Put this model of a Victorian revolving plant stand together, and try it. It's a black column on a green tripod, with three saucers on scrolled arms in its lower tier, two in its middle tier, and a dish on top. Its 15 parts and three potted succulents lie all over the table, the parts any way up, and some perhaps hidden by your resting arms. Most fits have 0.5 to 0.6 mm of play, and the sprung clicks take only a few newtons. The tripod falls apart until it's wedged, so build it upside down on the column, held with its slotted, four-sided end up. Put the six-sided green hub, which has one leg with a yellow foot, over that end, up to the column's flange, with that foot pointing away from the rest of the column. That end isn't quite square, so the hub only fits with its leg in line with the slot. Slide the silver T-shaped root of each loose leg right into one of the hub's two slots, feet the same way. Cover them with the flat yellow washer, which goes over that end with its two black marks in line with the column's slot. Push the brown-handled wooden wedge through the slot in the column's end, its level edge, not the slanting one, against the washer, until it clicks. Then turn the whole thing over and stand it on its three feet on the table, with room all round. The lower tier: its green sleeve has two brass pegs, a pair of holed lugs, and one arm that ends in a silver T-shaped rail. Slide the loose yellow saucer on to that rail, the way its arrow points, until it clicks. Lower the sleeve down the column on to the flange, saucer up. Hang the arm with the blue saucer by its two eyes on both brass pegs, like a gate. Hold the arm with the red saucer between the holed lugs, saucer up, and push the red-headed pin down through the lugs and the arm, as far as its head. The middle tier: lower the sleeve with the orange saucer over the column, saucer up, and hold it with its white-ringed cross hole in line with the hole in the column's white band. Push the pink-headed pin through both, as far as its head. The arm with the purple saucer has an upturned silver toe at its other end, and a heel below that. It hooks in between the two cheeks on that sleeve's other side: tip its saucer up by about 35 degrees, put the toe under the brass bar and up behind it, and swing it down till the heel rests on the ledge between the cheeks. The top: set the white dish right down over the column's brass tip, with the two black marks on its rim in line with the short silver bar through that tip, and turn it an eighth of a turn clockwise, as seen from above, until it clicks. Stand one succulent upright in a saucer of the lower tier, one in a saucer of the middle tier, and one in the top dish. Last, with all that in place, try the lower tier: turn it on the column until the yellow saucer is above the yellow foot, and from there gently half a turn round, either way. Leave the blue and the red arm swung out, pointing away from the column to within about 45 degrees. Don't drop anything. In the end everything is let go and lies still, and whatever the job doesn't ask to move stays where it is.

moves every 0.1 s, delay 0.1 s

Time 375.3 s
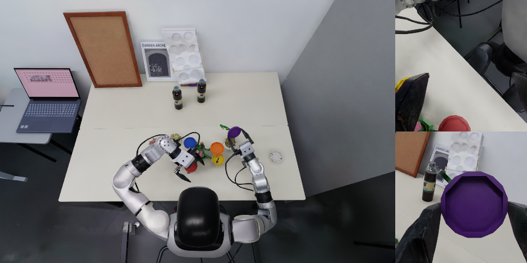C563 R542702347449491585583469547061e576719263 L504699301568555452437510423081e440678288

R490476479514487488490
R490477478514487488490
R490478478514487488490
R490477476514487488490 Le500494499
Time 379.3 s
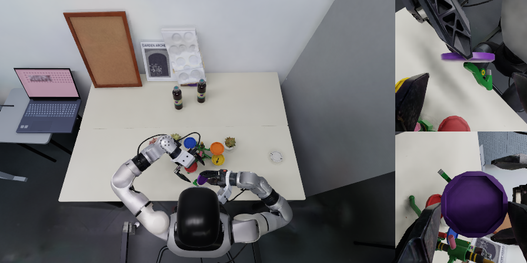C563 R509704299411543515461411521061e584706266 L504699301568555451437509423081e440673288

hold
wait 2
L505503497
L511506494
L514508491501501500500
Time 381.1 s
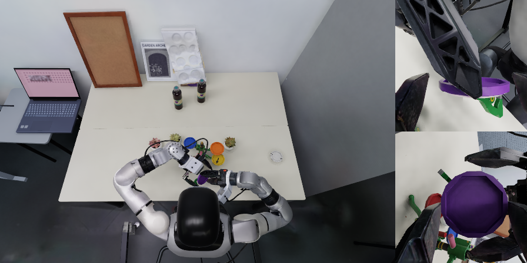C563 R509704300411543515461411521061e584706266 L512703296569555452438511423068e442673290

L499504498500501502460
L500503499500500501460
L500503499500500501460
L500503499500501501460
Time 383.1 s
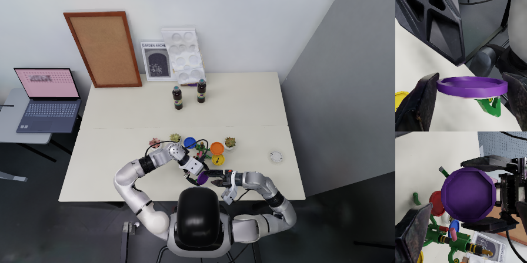C563 R515702299411543513460411522081e586704263 L512705296569554452438511423061e442675289

R511505505498499497500 L493499525503488484490
R505506501498500496500 L492497530505485483490
R504506501498500497500 L491493531506484484490
R503506501498500497500 L491490533507483485490
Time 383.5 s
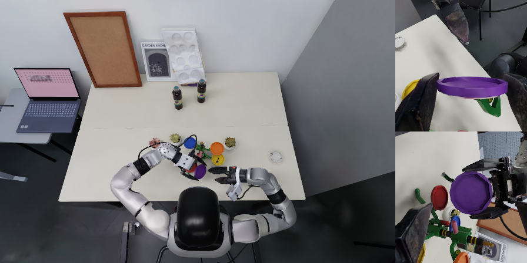C563 R518701301410543511460411522081e586703263 L509706304584541465454521414061e438679287

R503506501499501497500 L491488533507482485490
R502504501499501497500 L489488533506481486490
R502503501 L487488533506480486490
R502502501 L484490532506480486490
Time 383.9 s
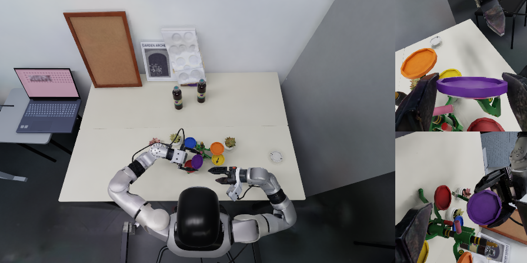C563 R519703301411545510458412523081e586703263 L506705315595528486477531408061e435683284

L482493530506479486490
L479494529506479487490
L477494528506479488490
L479496528507480489490
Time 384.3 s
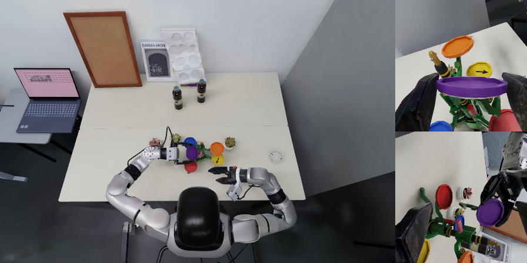C563 R519703301412545511458412523081e586703263 L499705326598512515509537408061e432686281

L483498526506483490490e498514497
L488499523505486492490e500514499
L494499518505489495490
L498500514505491496490
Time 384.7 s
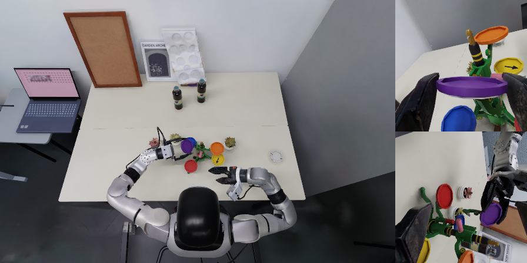C563 R519703301412546511458412523081e586703263 L495706335594502533530538413061e432691280

L500502510504493497490
L500503508503494497490
L500503507503495498490
L501503507503495498490
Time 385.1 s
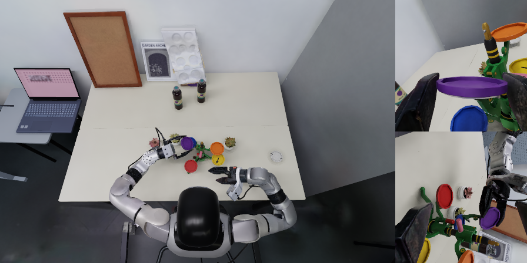C563 R519703301412546511458413523081e586703263 L495708338591497541538538416061e433693281

L501503507503495498490
L500502505502496498490
L499501502
hold
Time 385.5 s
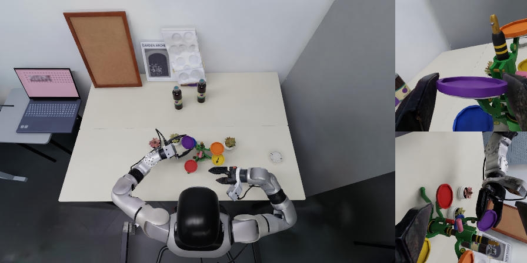C563 R519703301412546511458413523081e586703263 L495709340589495545543539419061e434695281

hold
hold
hold
L502497499502500501490
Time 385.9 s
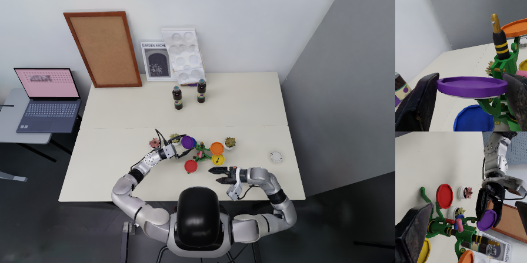C563 R519703301412546511458413523081e586703263 L495709340589494545543539419061e434695281

L504495497503499501490
L505494496504499502490
L506494496504500501490
L504496498
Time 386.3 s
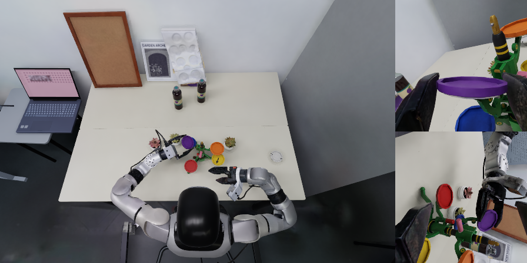C563 R519703301412546511458413523081e586703263 L496708339588494546544542421061e433695281

L502497499
L502497499
L502497499
L502497499
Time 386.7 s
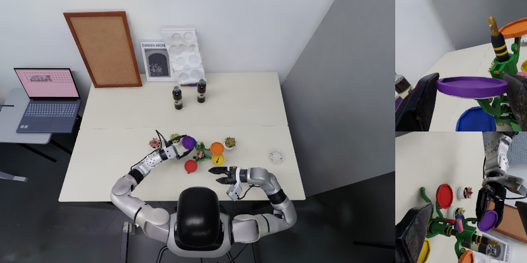C563 R519703301412546511458413523081e586703263 L496708339588494547544543421061e433695281

L502497499
L501498499
hold
hold
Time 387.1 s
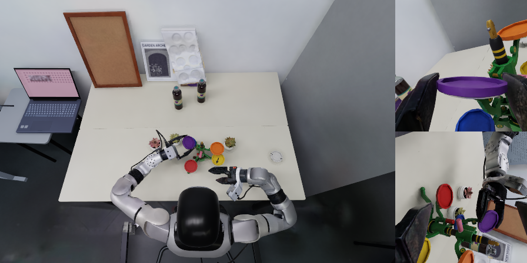C563 R519703301412546511458413523081e586703263 L497708339589494546544543421061e433694281

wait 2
L500498500499500500490
L502497499
L503497499
L503498500
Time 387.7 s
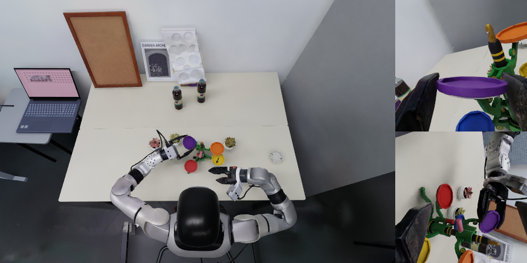C563 R519703301412546511458413523081e586703263 L497707338589494545543544421061e433694281

L502498500
L502497500
L502496500
L502496500
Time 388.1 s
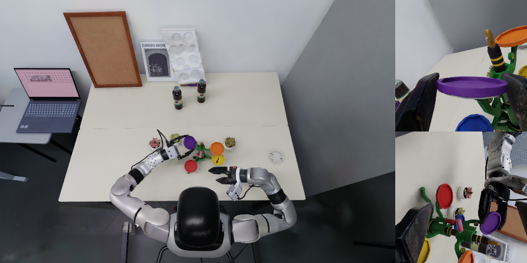C563 R519703301412546511458413523081e586703263 L498706338589494545543544421061e433693281

L502496500
L502496500
L503496501
L503496501
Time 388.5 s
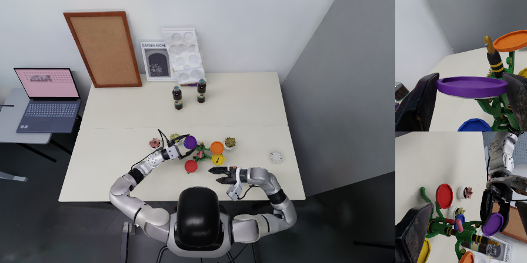C563 R519703301412546511458413523081e586703263 L499704337589494545543544421061e433692281

L503496501
L502495500
L501496501
L500498501
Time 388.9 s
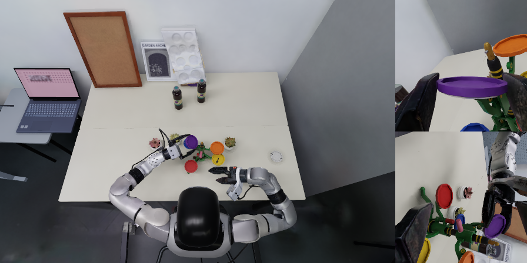C563 R519703301412546511458413523081e586703263 L500703337589495545543544421061e433691281

hold
hold
L499500501497499494490
L498501501496499488490
L495502502496499483490
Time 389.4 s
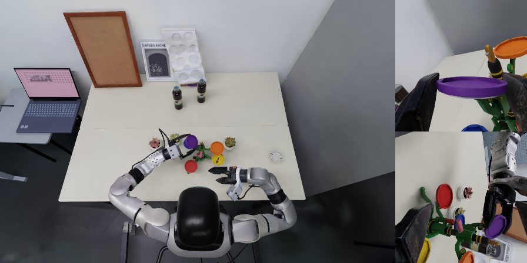C563 R519703301412546511458413523081e586703263 L500703337589492546545541421061e433692281

L493503502496499483490
L492503502497500482490
L492503502498500483490
L491503502498500482490
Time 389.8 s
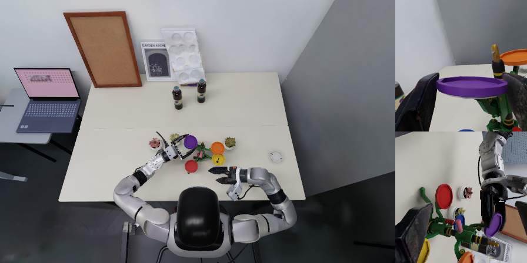C563 R519703301412546511458413523081e586703263 L499704338585477548553527419061e435699282

L491504501498500483490
L490504502498500483490
L491504502498500484490
L493504501498500489490
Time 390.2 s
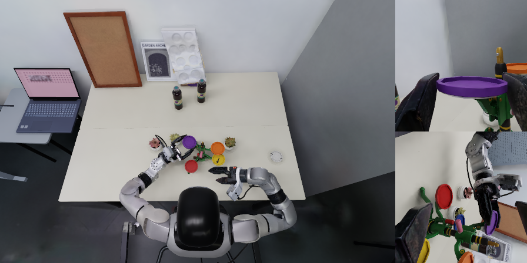C563 R519703301412546511458413523081e586703263 L496705339578459548557511418061e438707282

L495505501498500491490
L495507501498500491490
L494509501498499489490
L496507500498500493490
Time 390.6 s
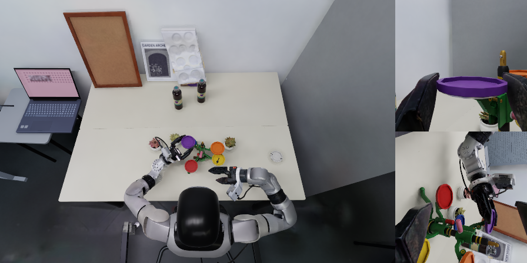C563 R519703301412546511458413523081e586703263 L495706339573452549557503418061e441711282

L497504500
L499503499
L500504499
L500504499
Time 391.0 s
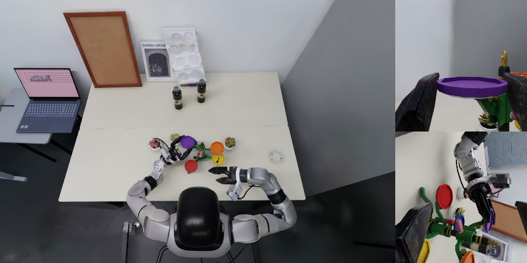C563 R519703301412546511458413523081e586703263 L494707339571449550558500418061e442713281

L500504499
L500503499
L500503500
L500502500
L500502500
hold
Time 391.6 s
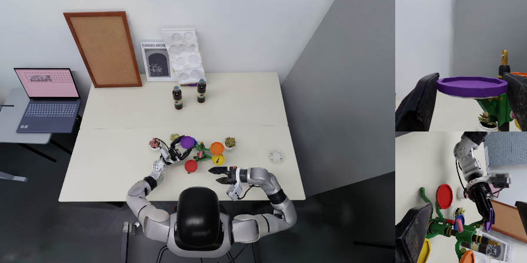C563 R519703301412546511458413523081e586703263 L494707339571449550558500418061e442713281

hold
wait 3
R501504503501501496500 L500500500500499500522
R502508507502503492500 L500500500500499500522
R505515512503505487500 L500499499501500500517
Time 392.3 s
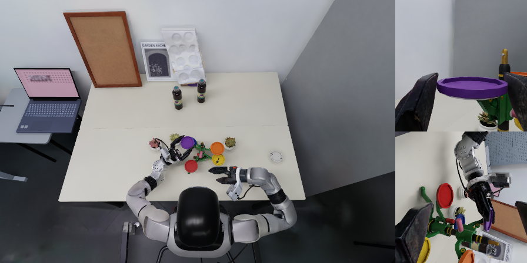C563 R519703301413548512456413523081e586703263 L494707339570450550558499418071e442713281

R507519514504506483500 L501499499
R511523516505507480500 L490498492
R514526517505508479500 L480496485
R518528518505508479500 L472501484497499502500
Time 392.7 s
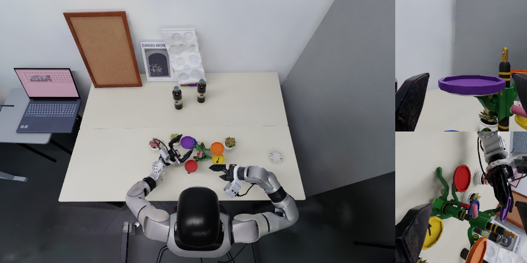C563 R523711307428566522439425524081e587699265 L490708337571451551558500419081e440712279

R521528518506508479500 L469504490495498504500
R524527518507507480500 L467512500491496508500
R526526518507506481500 L467516507488495510500
R521519514505504485500 L474514508490495508500
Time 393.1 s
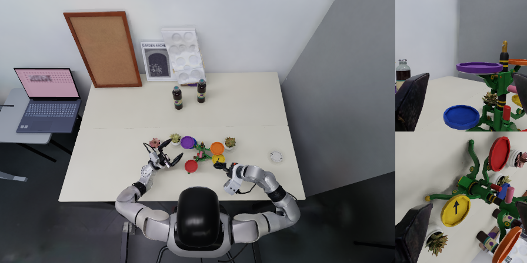C563 R530719312445578531426438525081e587698265 L480711335573461556561500421081e434707274

R524519515505504486500 L475514509489496508500
R528519517506504485500 L472516510488495509500
R527518517506503486500 L471514511489495510500
R529516517506503486500 L472513510489495509500
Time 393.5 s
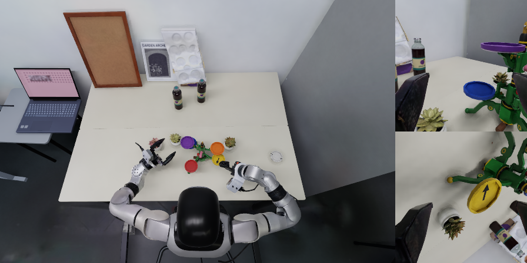C563 R540726317463585538416452526081e587697265 L470717339573479565566497425081e430702272

R532516518506503486500 L470512509489495509500e495491493
R534515519507503486500 L469512509488494509500e495492492
R535515519507502487500 L468510507489494509500
R537515518507501487500 L469508506490495510500
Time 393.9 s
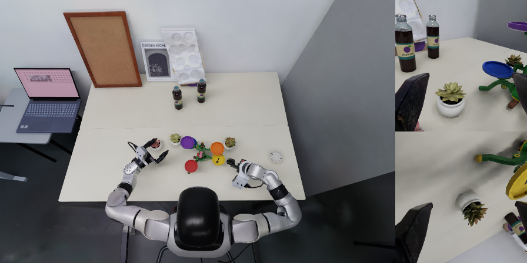C563 R551732323478587544411464527081e588697264 L461721342571495570570494429081e429699270

R538515518507501486500 L467509505489495510500
R527510513505500490500 L476504504493496507500
R528508512505500491500 L475505502492496507500
R532509512506499491500 L472507500491495507500
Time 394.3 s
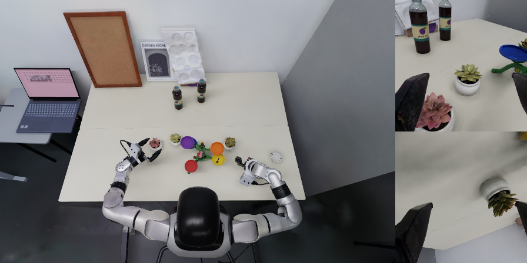C563 R561736327489586549407473525081e588697263 L453724343568510572573493432081e428695269

R540510514507499489500 L466508500489494509500
R529505512506499491500 L475505500492495506500
R530504510506499492500 L474502496492495507500
R534505510507498492500 L472498491491494508500
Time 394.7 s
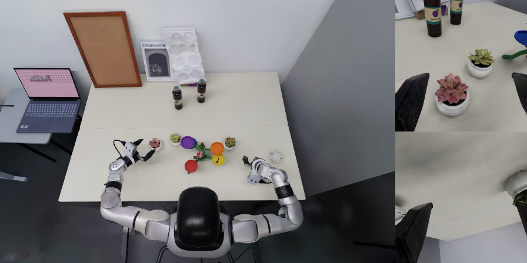C563 R571740330496584554405481523081e588696262 L445726343564522574577492436081e427692269

R542506511507498490500 L467497488489494509500
R531502510506498492500 L478498491492496506500
R531502507506497493500 L489499496496498503500
R535504505506496492500 L494500499
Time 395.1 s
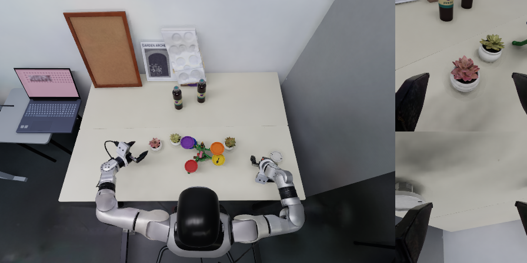C563 R582742332501581559403487520081e589695261 L437725340558534574580493441081e426687266

R541504506507497491500 L496498500
R531501506506497493500 L495498500
R528500503505497494500 L496498500
R525499502505497494500 L495497500
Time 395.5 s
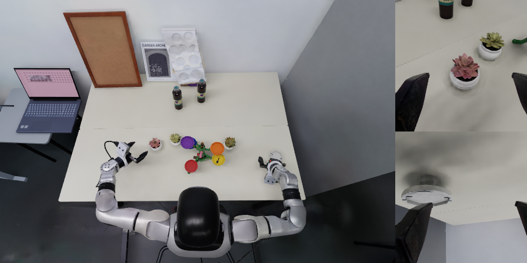C563 R593744333504577564402493516081e589695259 L437725340557535574580493441081e426687266

R524500501505497494500 L496498500
R521499501504497495500 L497498501
R517498501503498496500 L498499501
R515497501503498496500
